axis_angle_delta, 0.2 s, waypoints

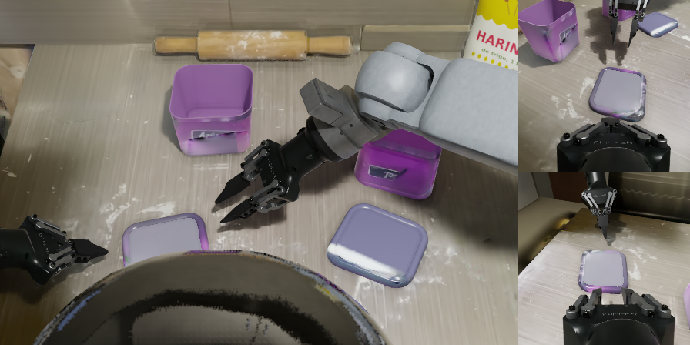R 467 60 57, -21 75 -62, 96 28 3, 31. L 410 226 36, 36 -61 -71, -88 -48 -3, 0. Camera -24 -19 845, 58 3 -82, 2 -100 -2

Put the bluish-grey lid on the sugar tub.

right position: -0.8 0.1 -0.9; rotation: 0.49 0.48 -0.72 2.1; gripper: 3.2
left position: 0.2 0.1 0.1; rotation: -0.32 0.84 0.45 0.6
